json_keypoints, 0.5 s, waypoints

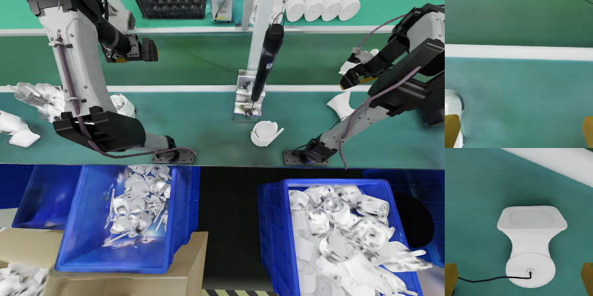R 298 -489 147, -2 3 -100, 36 -93 -3, 94. L 276 357 307, 45 1 -89, 2 -100 1, 94. Camera -154 53 692, 28 3 -96, 2 -100 -3
{"right": {"points": [300.4, -492.4, 267.4, 277.8, -435.9, 149.2, 318.9, -542.2, 145.6]}, "left": {"points": [221.3, 356.8, 414.4, 277.2, 300.4, 307.8, 274.4, 414.4, 307.1]}}

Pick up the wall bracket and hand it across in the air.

{"right": {"points": [302.5, -499.8, 239.8, 279.4, -445.5, 120.8, 322.3, -551.1, 118.9]}}
